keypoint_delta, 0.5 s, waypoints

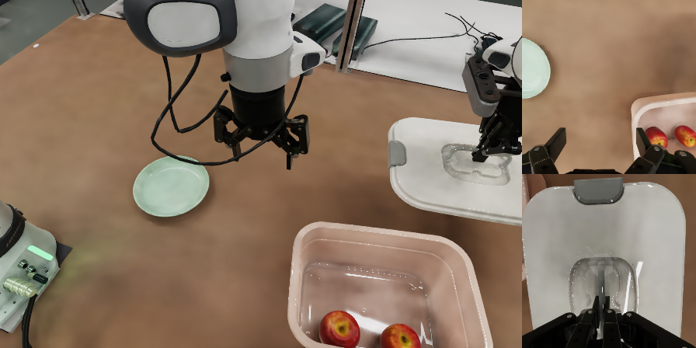R 430 495 433, -2 100 1, 17 -1 99, 8. L 4 446 372, 6 100 -3, 97 -6 -24, 88. Camera 733, 0 79 61, 100 0 0

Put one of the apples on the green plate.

R525497530506501506502501490 L607533381508497507506503496
